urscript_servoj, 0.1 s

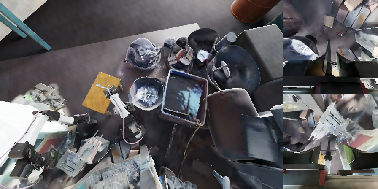R joints -10 85 111 -87 -4 -9, 276 -273 589, 48 -1 -88, -1 -100 0, 87. L joints 19 65 46 -54 0 -6, 186 289 369, 28 9 -96, 42 -91 4, 31. Camera 221 358 1477, -26 7 -96, 24 97 1
servoj([-0.1779, 1.4922, 1.9398, -1.5262, -0.0784, -0.1532]) # right
rq_move(0) # right
servoj([0.3332, 1.1267, 0.7943, -0.9459, 0.0047, -0.1118]) # left
rq_move(165) # left

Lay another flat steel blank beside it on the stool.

servoj([0.5457, 1.1623, 0.7906, -0.9359, 0.0619, 0.0122]) # left
